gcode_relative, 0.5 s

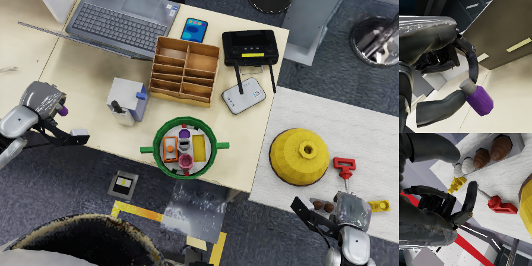R 307 -443 72, 1 -17 -98, 100 -4 2, 35, tips 68 126 82, 21 161 114, 8 114 53, -11 115 52, -33 111 53. L 379 404 131, 25 25 -93, -91 39 -14, 16, tips 43 -115 88, 16 -135 113, -6 -101 57, -21 -103 55, -45 -99 55. Camera 157 -85 1002, 28 7 -96, 26 -97 0

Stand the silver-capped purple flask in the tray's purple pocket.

T1 G91 G1 X-0.6 Y5.2 Z0.0 A-1.1 B0.6 C2.6 S39.6
T2 G91 G1 X-12.7 Y-113.0 Z28.8 A-0.6 B0.2 C-17.2 S0.0
